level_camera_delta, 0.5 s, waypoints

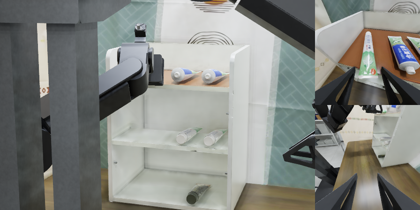R 276 317 1068, -83 33 45, 47 0 88, 47. L -35 199 1314, 7 42 91, 100 -1 -7, 61. Camera 532, 0 20 98, 100 0 0

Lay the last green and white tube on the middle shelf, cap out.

R500500500500500500501 L500500500500500500459
